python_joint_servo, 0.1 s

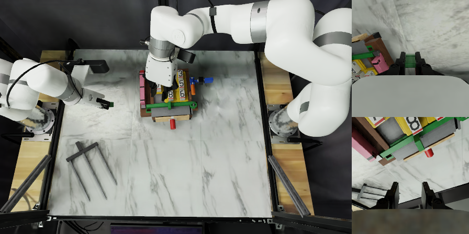R joints -16 14 -76 30 68 86, 40 0 220, -45 11 -89, -41 -91 10, 35. L joints 1 -45 -12 11 39 -83, 21 214 164, 15 -34 -93, 24 92 -30, 16. Camera -317 -66 991, 33 1 -94, 1 -100 0
right.servo_j([-0.279, 0.238, -1.331, 0.517, 1.183, 1.498])
right.gripper.move(0.035)
left.servo_j([0.016, -0.792, -0.205, 0.184, 0.682, -1.456])
left.gripper.move(0.016)

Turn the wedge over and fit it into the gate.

right.servo_j([-0.348, 0.236, -1.366, 0.701, 1.241, 1.584])
right.gripper.move(0.036)
left.servo_j([-0.097, -0.847, -0.219, 0.472, 0.651, -1.678])
left.gripper.move(0.000)
